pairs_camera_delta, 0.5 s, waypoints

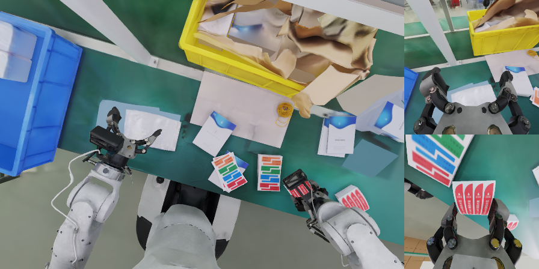R 357 205 735, 1 -11 99, 82 -57 -7, 75. L -174 -47 575, 42 -89 19, 90 44 4, 120. Camera 782, -1 10 -100

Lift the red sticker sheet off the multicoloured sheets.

R: position x=+37 y=+7 z=+32 rotation rx=-0.4 ry=+0.2 rz=+0.5 grip=-6
